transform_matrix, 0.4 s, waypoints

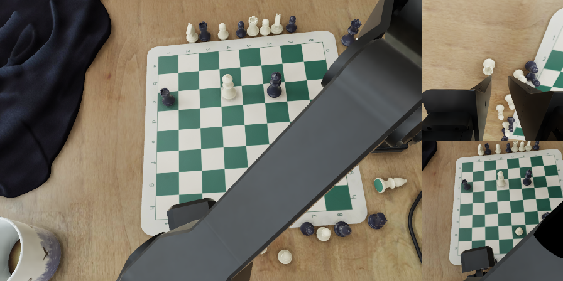R 271 216 57, 0 -1 -100, 18 -98 1, 24. Camera 221 204 563, 9 -35 -93, -99 1 -10
matrix: 0.983 0.183 0.000 0.271 0.183 -0.983 -0.005 0.216 -0.001 0.005 -1.000 0.057; gripper: 0.024

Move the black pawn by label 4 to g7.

matrix: 0.784 0.621 -0.004 0.244 0.621 -0.784 -0.006 0.162 -0.007 0.003 -1.000 0.057; gripper: 0.025
